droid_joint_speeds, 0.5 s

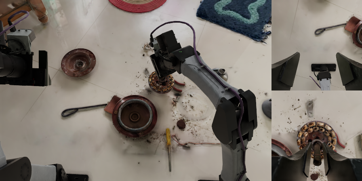R joints 29 123 109 -44 0 0, 453 -68 106, 47 24 -85, 47 -88 1, 26. L joints 11 86 111 -86 6 11, 280 354 308, 50 -1 -86, -2 -100 0, 87. Camera -30 12 850, 46 3 -88, 4 -100 -1

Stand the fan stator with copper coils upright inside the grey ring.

[0.00, -0.03, -0.11, 0.08, 0.00, 0.00, 0.70, 0.00, 0.00, 0.00, 0.00, 0.00, 0.00, 0.00]
